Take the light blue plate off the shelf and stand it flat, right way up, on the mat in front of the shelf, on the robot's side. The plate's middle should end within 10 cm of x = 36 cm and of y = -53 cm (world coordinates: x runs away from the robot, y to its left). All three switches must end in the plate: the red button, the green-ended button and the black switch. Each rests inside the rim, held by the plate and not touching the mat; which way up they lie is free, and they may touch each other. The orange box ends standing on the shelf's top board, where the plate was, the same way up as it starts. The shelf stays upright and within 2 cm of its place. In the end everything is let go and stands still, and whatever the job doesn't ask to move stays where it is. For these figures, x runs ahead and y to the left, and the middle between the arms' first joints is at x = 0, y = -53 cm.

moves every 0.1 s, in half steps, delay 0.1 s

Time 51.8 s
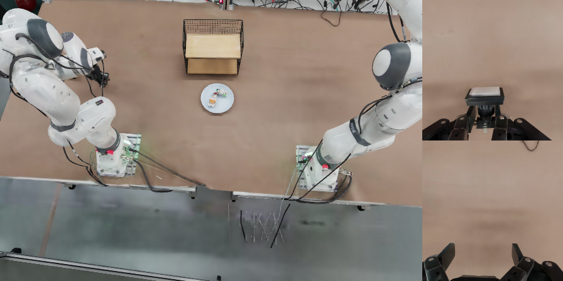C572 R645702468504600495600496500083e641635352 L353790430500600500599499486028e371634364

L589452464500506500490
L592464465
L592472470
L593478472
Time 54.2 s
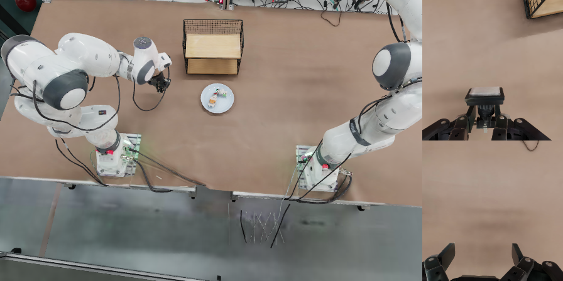C572 R645702468504600495600496500083e641635352 L437779415499600503598502481028e395632342

L602498485494502496490
L603498487494502496490
L601498488492502497490
L602496489492500497490
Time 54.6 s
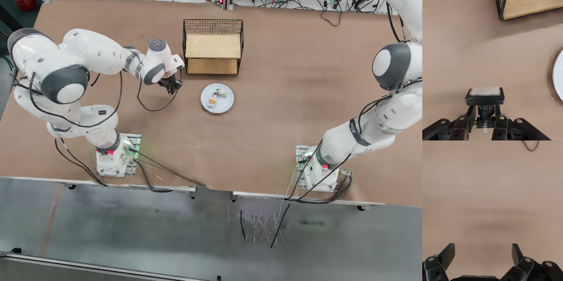C572 R645702468504600495600496500083e641635352 L452779412499600503598502480028e395633348

L602496489492500497490
L603496491492500497490
L606496488492500497490
L608496484492500497490
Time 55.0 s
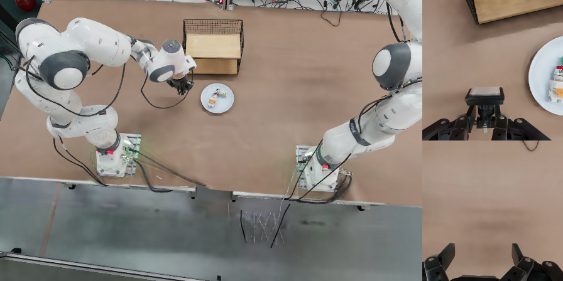C572 R645702468504600495600496500083e641635352 L466778411499600504598502479028e394634359

L606496483493502499490
L604496484493502499490
L601496488494502501490
L602496489494500501490
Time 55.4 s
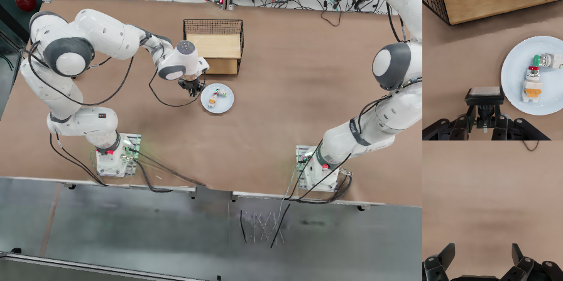C572 R645702468504600495600496500083e641635352 L481778408500600502598500479028e396638370

L603496491
L603496491
L603498491
L603502491496502502490
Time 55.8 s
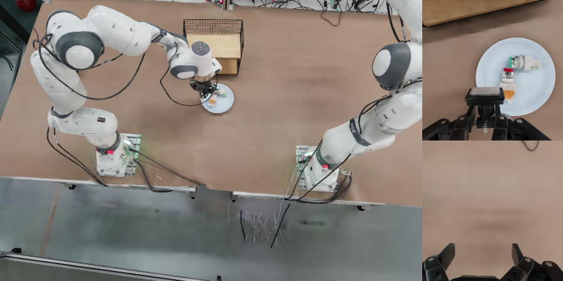C572 R645702468504600495600496500083e641635352 L495777405500600501598500479028e401643377

L603506491
L574506497
L568512497
L559516502
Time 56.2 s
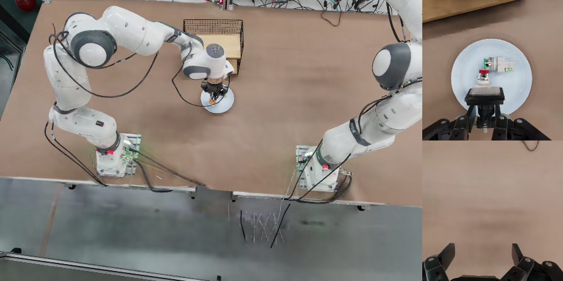C572 R645702468504600495600496500083e641635352 L508778403500600501598500478028e408649383

L556516501
L545510500
L534514501
L524516504
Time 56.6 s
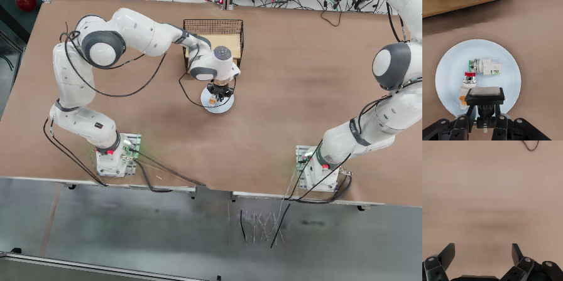C572 R645702468504600495600496500083e641635352 L515782403500600500598500478028e413654386

L518516504
L515516504
L517512503
L517512503
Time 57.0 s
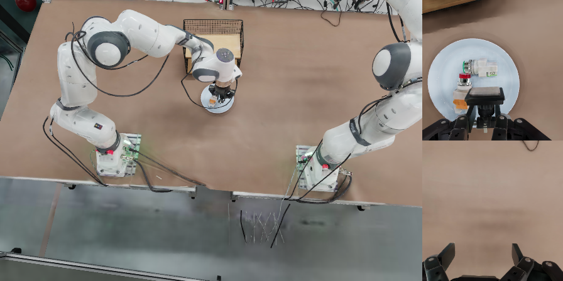C572 R645702468504600495600496500083e641635352 L516785403500600500598500478028e416656387

L517510503
L517510503
L517504503
L515498504
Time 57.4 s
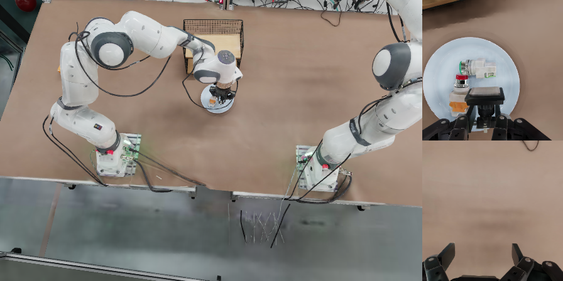C572 R645702468504600495600496500083e641635352 L517788402499600500598501478028e417658388

L513494504
L513492504
L511492504
L511492504
L510492502
L510492502
L510494502
L511492504
L511492504
L511492504
L510494502
L510494502
L510494502
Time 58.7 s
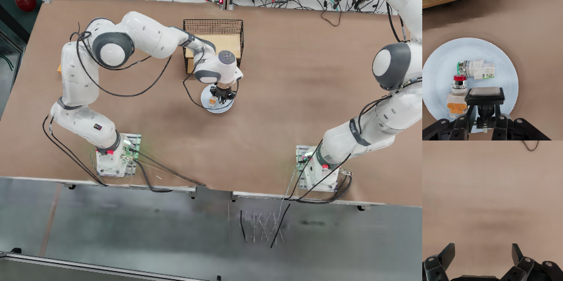C572 R645702468504600495600496500083e641635352 L517788403499600500598501478028e418659389

L507494501
L507496501
L507496501
L507496501
L507496501
L507496501
L507496501
L504496500
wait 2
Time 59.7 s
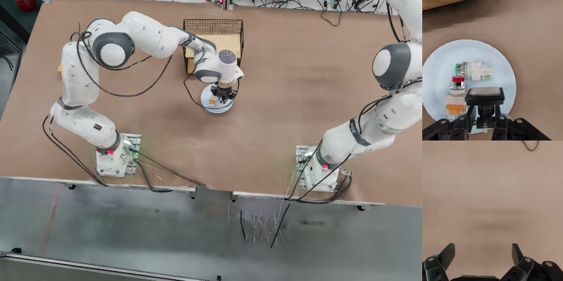C572 R645702468504600495600496500083e641635352 L518788403500600500598500478028e418659389

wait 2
L502510499
L504520498
L504534500
L504542500
L505546502
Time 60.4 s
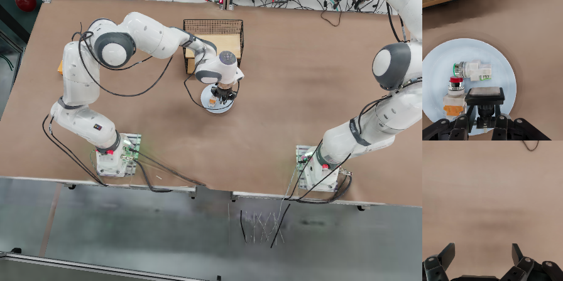C572 R645702468504600495600496500083e641635352 L519790403499600500597501477028e419661390

L506546504
L508538503
L506530504
L506524504
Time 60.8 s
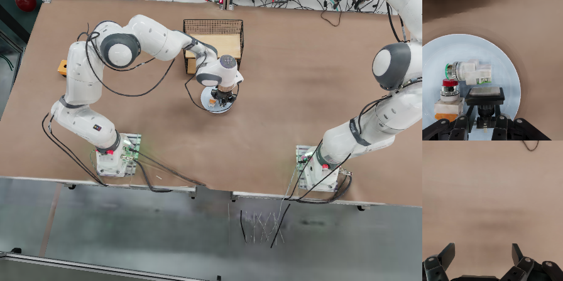C572 R645702468504600495600496500083e641635352 L519796402498600499597501477028e421664391

L504520504
L504512504501500497514
L504506504501500497512
L504502504501500497512
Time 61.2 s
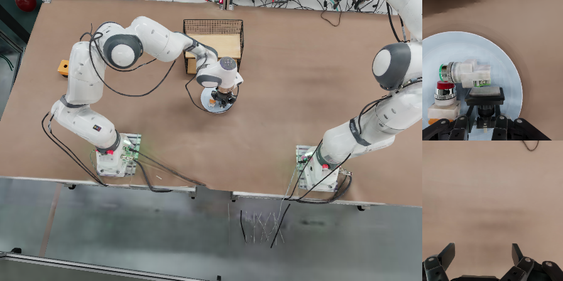C572 R645702468504600495600496500083e641635352 L519799402498600499597501477031e422666392

L504502503501500497506
L504504503
L502504504
L501504502
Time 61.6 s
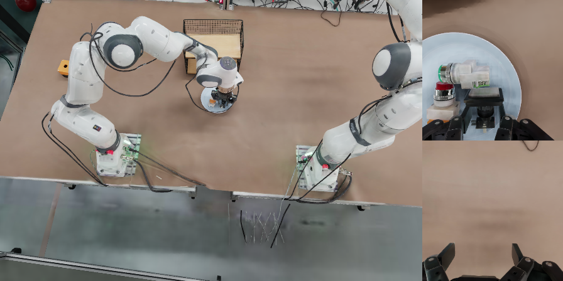C572 R645702468504600495600496500083e641635352 L519799403499600499597501477040e422666392

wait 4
L499472503
L496442502
L480418505
L461400506
